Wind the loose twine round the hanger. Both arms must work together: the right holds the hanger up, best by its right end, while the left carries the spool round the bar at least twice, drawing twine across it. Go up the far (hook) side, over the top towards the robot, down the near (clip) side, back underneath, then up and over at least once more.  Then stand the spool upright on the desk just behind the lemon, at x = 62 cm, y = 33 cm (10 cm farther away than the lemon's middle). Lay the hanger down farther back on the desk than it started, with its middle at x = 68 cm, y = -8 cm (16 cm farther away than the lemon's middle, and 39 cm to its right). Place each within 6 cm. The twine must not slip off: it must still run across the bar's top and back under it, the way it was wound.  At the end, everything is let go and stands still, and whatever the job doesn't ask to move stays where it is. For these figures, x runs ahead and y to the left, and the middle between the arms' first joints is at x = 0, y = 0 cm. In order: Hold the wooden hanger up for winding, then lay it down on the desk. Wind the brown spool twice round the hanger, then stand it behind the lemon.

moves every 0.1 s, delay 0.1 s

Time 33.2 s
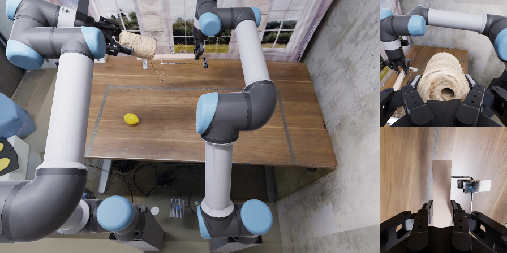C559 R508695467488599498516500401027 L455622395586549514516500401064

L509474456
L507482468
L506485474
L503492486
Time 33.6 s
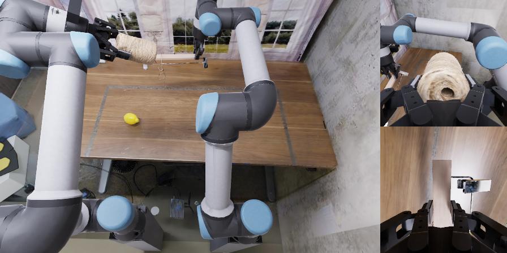C559 R508695467488599498516500401027 L457614382586549514516500401064

L501496493
L500499498
L500499499
L500499499
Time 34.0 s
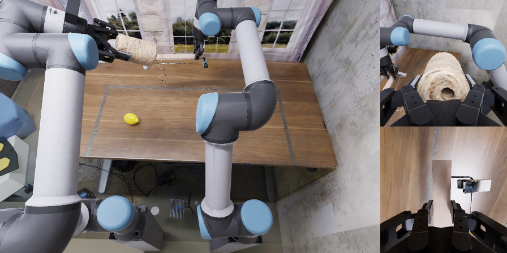C559 R508695467488599498516500401027 L458614381586549514516500401064

hold
hold
hold
hold
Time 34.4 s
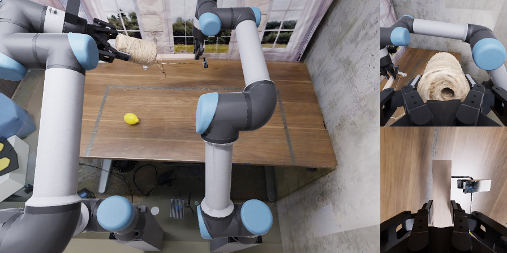C559 R508695467488599498516500401027 L458614381586549514516500401064

hold
hold
hold
hold
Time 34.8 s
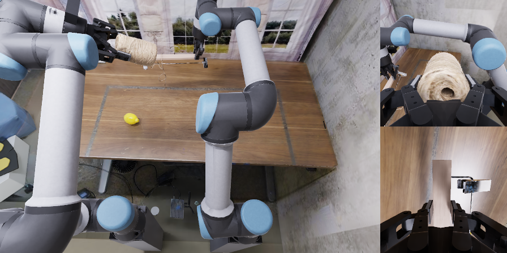C559 R508695467488599498516500401027 L457613381586549514516500401064

hold
hold
hold
hold
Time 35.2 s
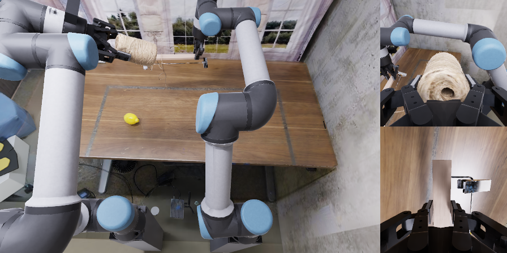C559 R508695467488599498516500401027 L458613380586549514516500401064

hold
hold
hold
hold
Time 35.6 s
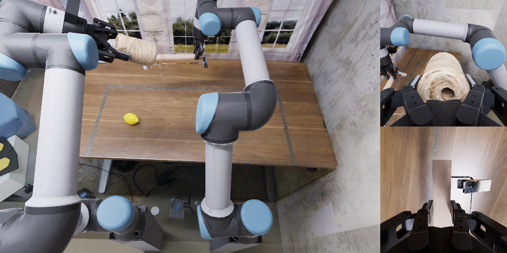C559 R508695467488599498516500401027 L458613380586549514516500401064

hold
hold
hold
hold
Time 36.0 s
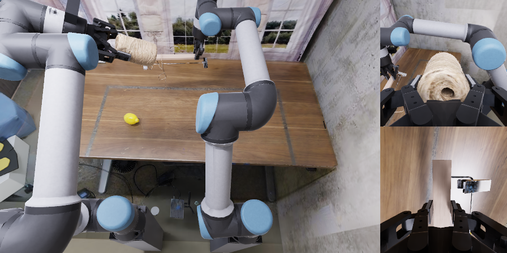C559 R508695467488599498516500401027 L458613380586549514516500401064

hold
hold
hold
hold
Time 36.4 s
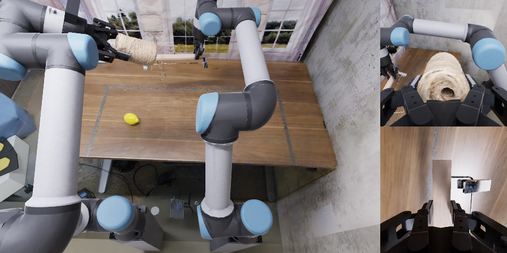C559 R508695467488599498516500401027 L458613380586549514516500401064

hold
hold
hold
hold
